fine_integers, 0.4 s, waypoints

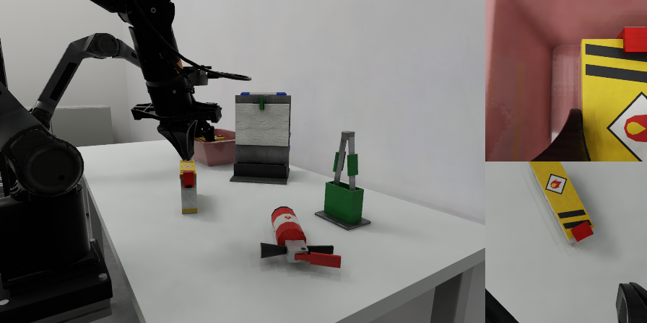R 206 -227 142, 33 26 -91, 62 -79 0, 0. L 522 324 52, 46 3 -89, 4 -100 -1, 72. Camera -6 -723 243, 53 82 -22, 84 -55 0
20580,-22737,14156,-27781,-9579,-6136,0,52204,32361,5165,-30332,-623,-7429,7166

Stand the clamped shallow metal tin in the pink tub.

20567,-22736,14154,-27782,-9561,-6132,49,51767,32209,4292,-30455,-484,-7072,3036
